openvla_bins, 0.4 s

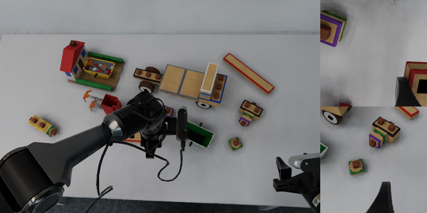R 311 127 672, -5 -42 90, 99 -14 -1, 57. L -19 86 801, 2 35 94, -5 93 -35, 31. Camera 849, -6 -41 -91

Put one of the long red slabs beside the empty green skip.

128 128 128 128 128 128 147 161 145 121 127 141 150 0
